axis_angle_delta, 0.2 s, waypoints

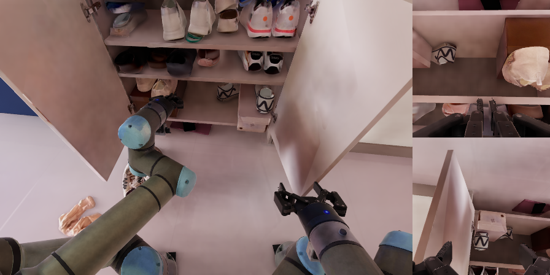R 149 -198 246, 85 -12 -51, 10 99 -6, 88. L 534 165 278, 91 -21 -34, 23 97 -1, 10. Camera -66 53 746, 63 -1 -78, -6 -100 -3

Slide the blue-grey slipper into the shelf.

left position: 6.3 -1.3 2.5; rotation: -0.19 -0.75 -0.64 5.7; gripper: 0.0
